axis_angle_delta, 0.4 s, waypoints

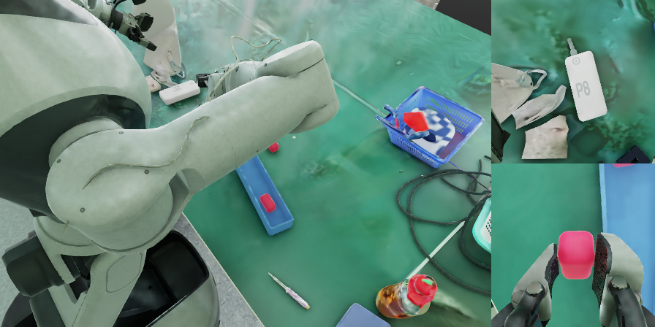R 344 112 121, 3 46 -89, 93 -35 -15, 29. L 351 445 247, 74 -31 -59, -39 -92 0, 121. Camera 3 -475 847, 36 45 -82, 78 -62 0

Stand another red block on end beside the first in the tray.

right position: 2.7 0.6 0.1; rotation: 0.17 -0.57 0.81 26.0; gripper: 2.6
